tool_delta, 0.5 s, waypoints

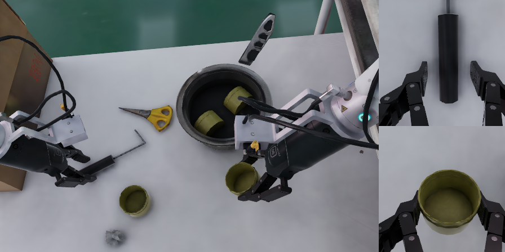R 9 607 187, -57 81 -10, 2 13 99, 61. L -347 680 257, 24 96 11, 43 0 -90, 50. Camera 701, -14 88 46, 99 15 0

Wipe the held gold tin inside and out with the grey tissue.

R500500499500500500489 L509545471493509515510
